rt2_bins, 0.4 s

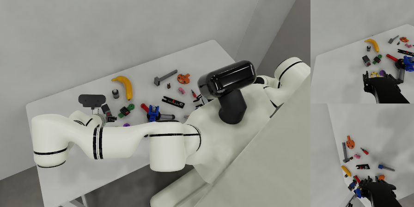R 275 -154 82, 47 56 -69, -81 -5 -59, 23. L 374 294 153, 49 -26 -83, -48 -88 -1, 58. Camera -176 348 1035, 48 -27 -83, -49 -87 0

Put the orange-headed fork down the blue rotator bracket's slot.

0 114 130 121 159 157 91 162 127 128 128 127 129 130 15
